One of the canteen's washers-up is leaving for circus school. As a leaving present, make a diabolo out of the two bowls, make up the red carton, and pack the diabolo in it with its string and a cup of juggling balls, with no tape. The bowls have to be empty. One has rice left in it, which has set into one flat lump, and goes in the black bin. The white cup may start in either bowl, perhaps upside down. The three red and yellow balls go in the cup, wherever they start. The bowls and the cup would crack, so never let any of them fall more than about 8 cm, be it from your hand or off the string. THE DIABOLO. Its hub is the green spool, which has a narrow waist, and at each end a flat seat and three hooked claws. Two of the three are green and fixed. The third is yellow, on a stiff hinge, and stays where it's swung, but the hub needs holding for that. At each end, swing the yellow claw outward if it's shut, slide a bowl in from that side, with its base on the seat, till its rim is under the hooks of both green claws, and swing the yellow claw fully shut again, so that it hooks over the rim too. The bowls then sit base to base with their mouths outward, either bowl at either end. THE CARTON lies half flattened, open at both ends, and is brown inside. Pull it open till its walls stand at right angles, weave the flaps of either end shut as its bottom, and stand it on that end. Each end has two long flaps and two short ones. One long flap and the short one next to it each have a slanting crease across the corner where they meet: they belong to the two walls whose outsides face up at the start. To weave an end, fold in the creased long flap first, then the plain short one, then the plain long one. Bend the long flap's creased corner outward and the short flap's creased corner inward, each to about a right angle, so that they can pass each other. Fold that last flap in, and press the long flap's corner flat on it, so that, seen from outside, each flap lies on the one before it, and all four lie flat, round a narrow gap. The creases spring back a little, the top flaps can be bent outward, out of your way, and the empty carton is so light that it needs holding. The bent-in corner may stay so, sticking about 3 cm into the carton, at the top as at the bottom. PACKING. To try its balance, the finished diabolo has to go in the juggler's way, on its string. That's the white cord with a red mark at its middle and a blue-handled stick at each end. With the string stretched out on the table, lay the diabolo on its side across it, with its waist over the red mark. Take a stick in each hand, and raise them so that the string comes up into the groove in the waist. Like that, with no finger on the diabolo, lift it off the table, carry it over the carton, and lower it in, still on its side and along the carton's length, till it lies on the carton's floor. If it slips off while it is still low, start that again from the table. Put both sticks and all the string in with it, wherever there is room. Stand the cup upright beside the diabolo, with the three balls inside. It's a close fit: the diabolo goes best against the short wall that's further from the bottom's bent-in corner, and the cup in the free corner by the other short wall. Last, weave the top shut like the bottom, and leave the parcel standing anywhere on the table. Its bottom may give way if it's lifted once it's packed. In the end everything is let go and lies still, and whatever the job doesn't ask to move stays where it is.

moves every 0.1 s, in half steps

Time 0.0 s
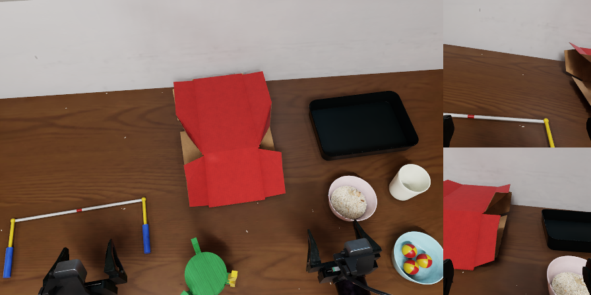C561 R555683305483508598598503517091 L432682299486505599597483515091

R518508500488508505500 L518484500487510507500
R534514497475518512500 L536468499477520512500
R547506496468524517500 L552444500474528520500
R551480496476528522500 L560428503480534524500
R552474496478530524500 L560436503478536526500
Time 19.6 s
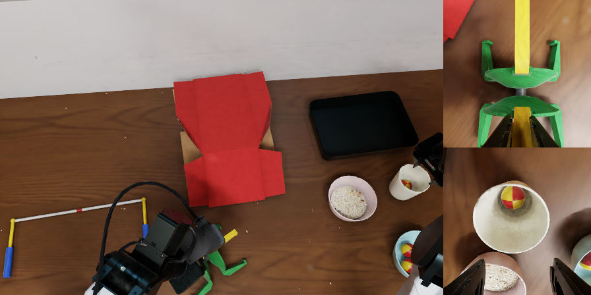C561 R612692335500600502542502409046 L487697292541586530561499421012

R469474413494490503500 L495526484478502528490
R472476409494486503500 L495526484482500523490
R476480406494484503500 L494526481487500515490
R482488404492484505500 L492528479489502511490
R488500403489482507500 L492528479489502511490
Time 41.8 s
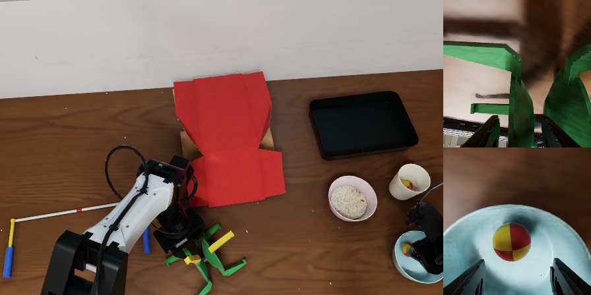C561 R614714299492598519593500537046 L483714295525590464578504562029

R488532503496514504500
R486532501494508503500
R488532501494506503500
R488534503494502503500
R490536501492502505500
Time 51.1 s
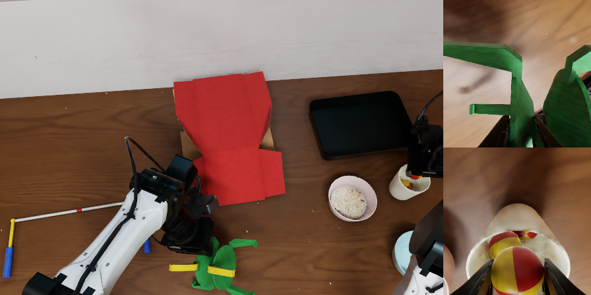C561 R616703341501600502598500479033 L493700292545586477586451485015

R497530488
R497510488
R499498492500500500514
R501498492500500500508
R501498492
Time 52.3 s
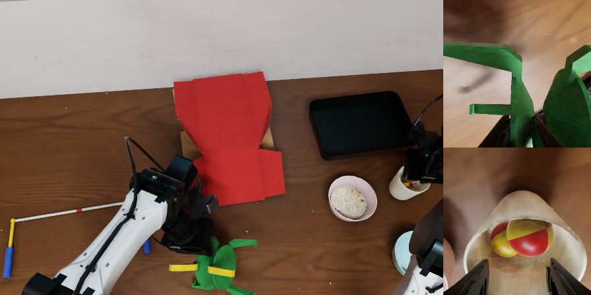C561 R615704338499600498598501479041 L493700292545586477586451485015

R494384505520498496500
R467404487524496500500
R446422477530494505500
R423444461529492513500
R434466472521492514500
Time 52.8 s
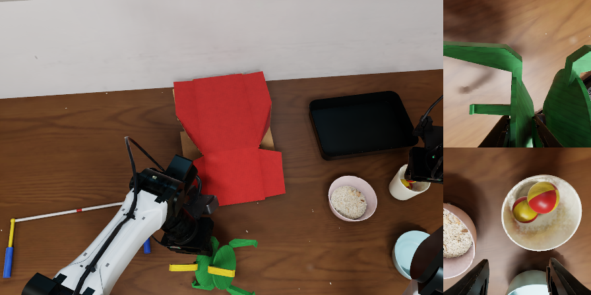C561 R610693334499600509598502480041 L493700292545586477586451485015

R430476472519492516500
R425482467521490518500
R409476456522490520500
R430470472521492516500
R428470474523490516500
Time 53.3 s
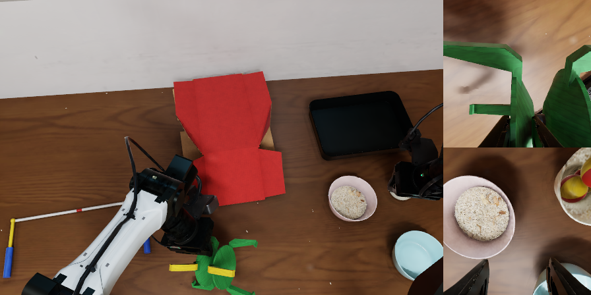C561 R597691327490598519598513485041 L493700292545586477586451485015

R425478467523490518500
R410480454522488522500
R430476470521490516500
R428476472521490518500
R423482467520490520500
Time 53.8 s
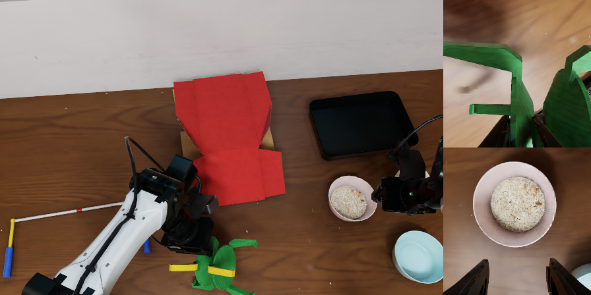C561 R585689320481594528597522491041 L493700292545586477586451485015

R409484456520488522500
R430480470519490518500
R430480470518490520460
R425484465518488522460
R410486454518486524485
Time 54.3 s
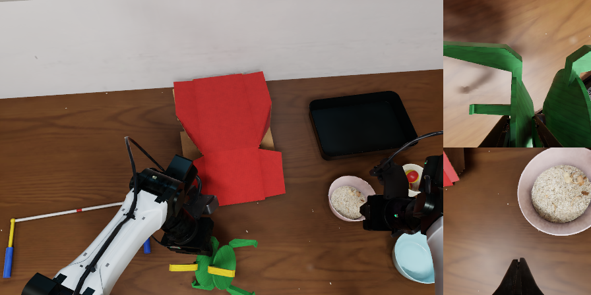C561 R572688312470589534595532500000 L493700292545586477586451485015

R430482468516490519500
R430482468516490519500
R425486461514488521500
R412486452516486525500
R433486466514490521500
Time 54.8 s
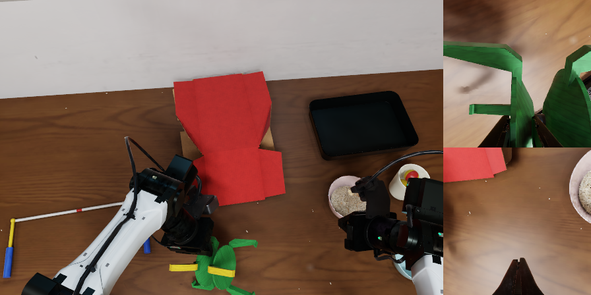C561 R559686305460582540591540510000 L493700292545586477586451485015

R431488464512488523500
R425490459510486525500
R412488450510482529500
R433486464508488523500
R433488462506486525500
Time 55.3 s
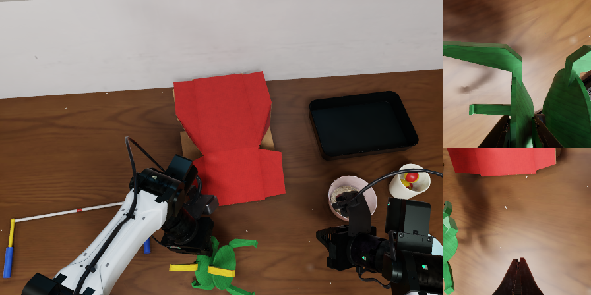C561 R547684299449575541586548519000 L493700292545586477586451485015

R428490456504484526500
R416490447503480530500
R437490458502486526500
R438492456498486526500
R430492454498482528500
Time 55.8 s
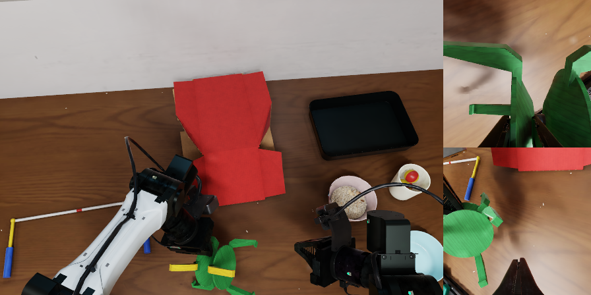C561 R534682292435566537576557531000 L493700292545586477586451485015

R422490447498480528500
R442492455494486524500
R451496460492488521500
R459500466492488519500
R461500467492488517500
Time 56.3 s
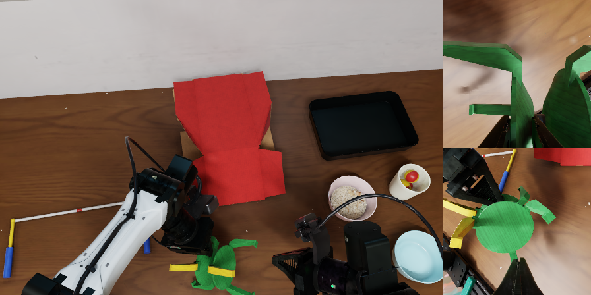C561 R523680286424558530565566538000 L493700292545586477586451485015

R467500469493490515500
R470500471493490513500
R476502474493492511500
R478502476495492510500
R480500478497492510500
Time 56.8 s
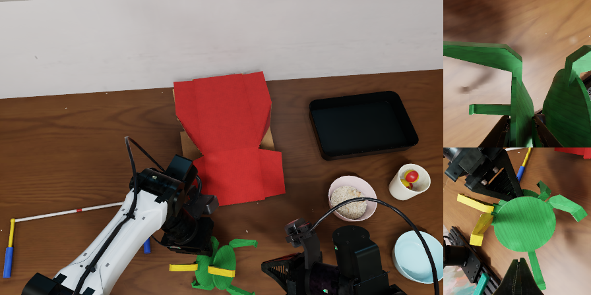C561 R517679283420554525560570539000 L493700292545586477586451485015

R482502478497492510500
R484504481497492508500
R488504481497494506500
R493504485497494506500
R497504488500496504500
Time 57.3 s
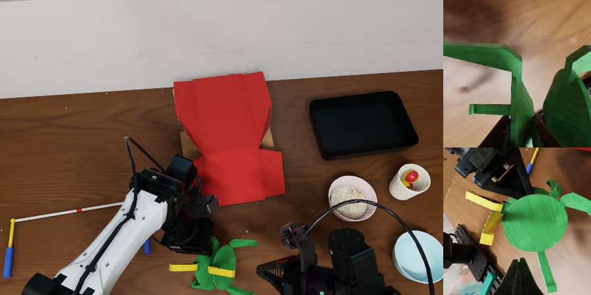C561 R515679281418552523557572539000 L493700292545586477586451485015

R497504490
R497504490
R497504490
R497504490
R497504490
R499504490
R499504492
R499502494
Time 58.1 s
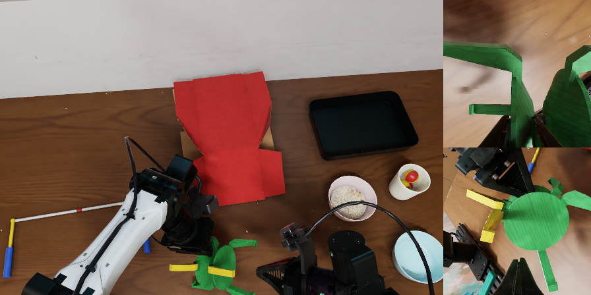C561 R515679280418552523557572540000 L493700292545586477586451485015

R498502496
R498500496
R498500496
R498500496
R498502496
R498500496
R498500496
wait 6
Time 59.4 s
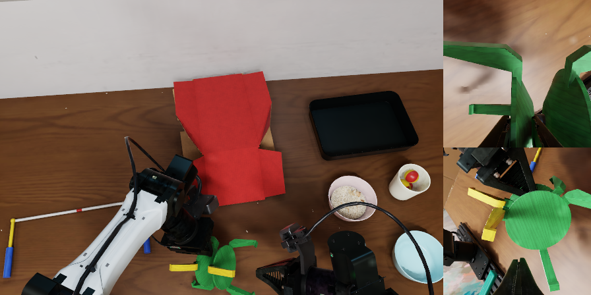C561 R515680280417551522556573540000 L493700292545586477586451485015

hold
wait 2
R480510504
R459520509500500502500
R451530512496504500500
R452544518488512495500
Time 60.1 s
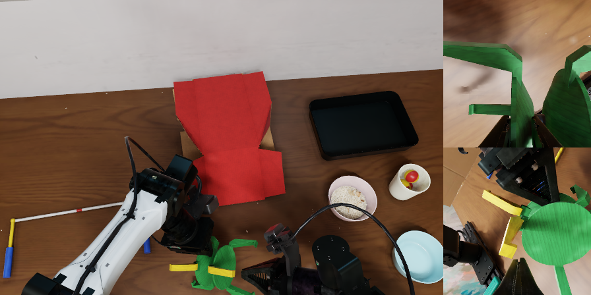C561 R508679280413546520549572548000 L493700292545586477586451485015

R460532517489516493500
R471514516491518493500
R473494510493516491500 L513496493496498496490
R473478506493514489500 L519492490493498493490
R465466505497514490500 L525488488491496489490
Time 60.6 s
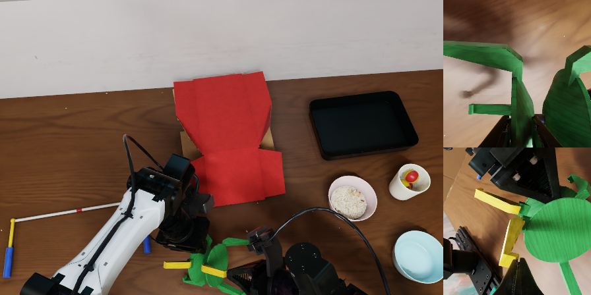C561 R501682279417552522556571542000 L489702294539590480588457481015

R457458506499514490500 L529486488491494487490
R455466510499514490500 L531486489491494485490
R457476512499516488500 L529488488489494487490
R471486514499514490500 L527488488489494487490
R477494516499514490500 L527488488491494487490
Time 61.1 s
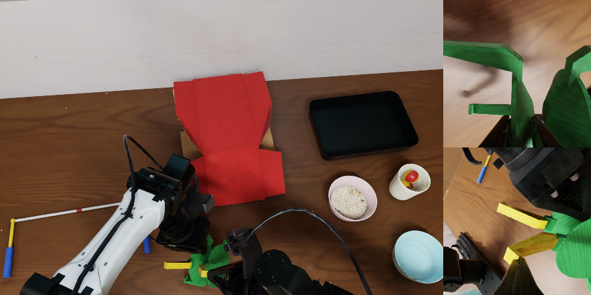C561 R492677279421556525561568541000 L489702294540589480588456481015

R479500516499514490500 L527490490491494489490
R475500516499514490500 L525490490491494489490
R483502517499512492500 L525490490491494489490
R487502517499512494500 L525490490491494491490
R487504517501510494500 L523490490491494491490
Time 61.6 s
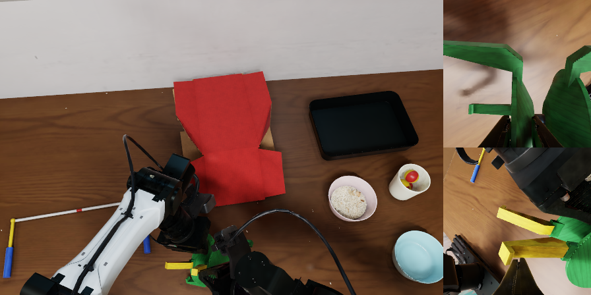C561 R488679279425560526565565538000 L490701294542588479587454482015

R483496517502510496500 L521492492493496493490
R480486518504510498500 L513498491494496496490
R480482522504510500500 L513498493494496497490
R484474525506510503500 L509500491494498497490
R488468525508510505500 L509500491
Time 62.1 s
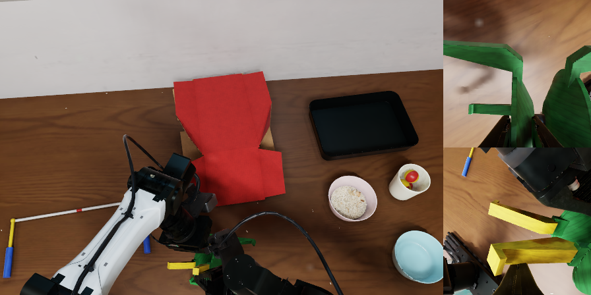C561 R487682278427564525568564537000 L492700294544587479586452484015

R488466523507510507500 L509500493
R490466523507510507500 L509500493
R490466523508510505500 L509500493
R490466523508508505500 L509500493
R490466523507508507500 L509500493
R490466523507508507500 L509500493
R490466523508508505500 L509500493
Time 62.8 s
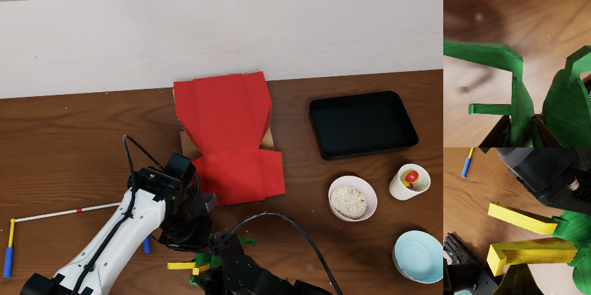C561 R486682278427564525568564536000 L492700294544587479586452484015

R490466523508508505500 L507500493
R490466523507508507500 L507502493
R490466525507508507500 L504502494
R490466525508508505500 L503504494
R490466525508508505500 L502504496
